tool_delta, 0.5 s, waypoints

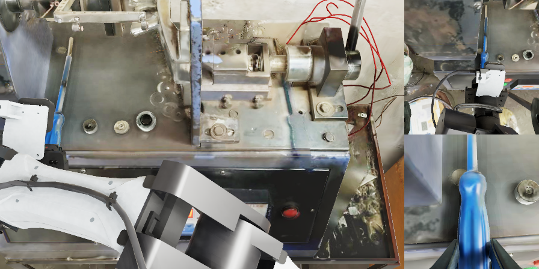R -219 671 292, 4 73 68, 100 -1 -5, 25. L -261 389 272, -1 89 46, 100 0 2, 98. Camera 1019, 2 90 43, 100 -2 0

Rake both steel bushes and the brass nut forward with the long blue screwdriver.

R498502503499500500517
